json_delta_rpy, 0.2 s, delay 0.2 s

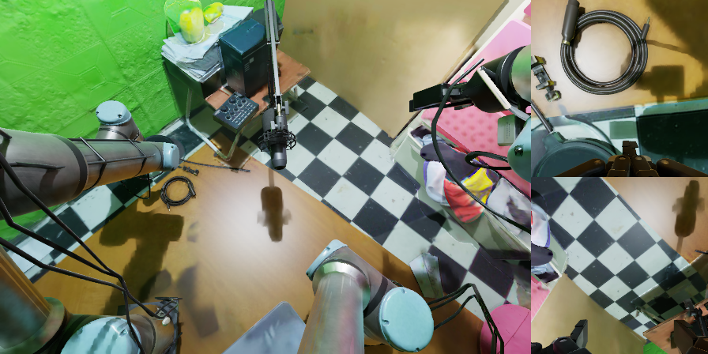R 375 -365 572, 49 -1 -87, 0 100 -1, 87. L 551 377 94, 3 9 -100, -60 80 6, 0. Camera 75 8 928, 43 -8 -90, -9 -99 4

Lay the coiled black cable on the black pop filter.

{"left": {"position": {"x": -36.2, "y": -15.4, "z": -11.3}, "rotation": {"roll": -1.8, "pitch": 0.8, "yaw": -4.0}, "grip": 0.46}}
